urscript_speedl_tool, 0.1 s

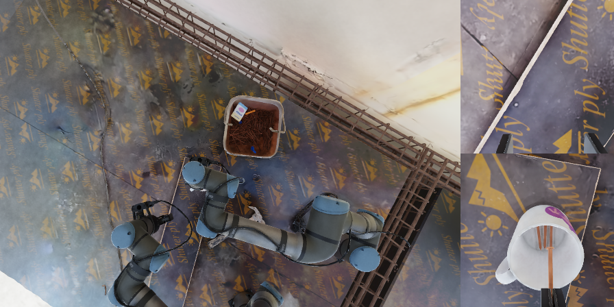R -132 1075 -53, -2 98 -17, 99 0 -10, 4. L -299 1069 -201, 16 99 2, 94 -15 30, 60. Camera 1281, 0 100 9, 100 0 0

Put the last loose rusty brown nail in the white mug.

speedl(in_tool([0.048, -0.011, 0.265, 0.00, 0.00, 0.00]), a=5) # right
rq_move(255) # right
speedl(in_tool([0.000, 0.000, 0.000, 0.00, 0.00, 0.00]), a=5) # left
rq_move(81) # left
